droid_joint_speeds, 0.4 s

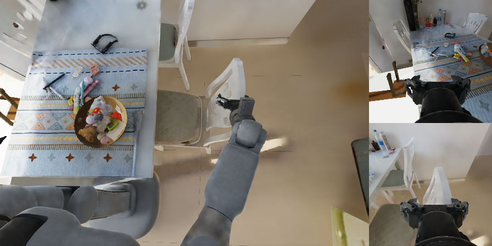R joints -128 7 71 68 77 -16 -27, 469 -734 144, 76 -2 -65, -5 -100 -3, 102. L joints 129 -70 -74 -136 -27 31 31, 300 340 133, 78 -22 -59, -28 -96 -1, 102. Camera 151 -565 860, 25 5 -97, 1 -100 -5

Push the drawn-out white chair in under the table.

[0.01, 0.12, 0.08, 0.31, -0.03, -0.11, 0.22, 0.00, 0.00, 0.00, 0.00, 0.00, 0.00, 0.00, 0.00, 0.00]
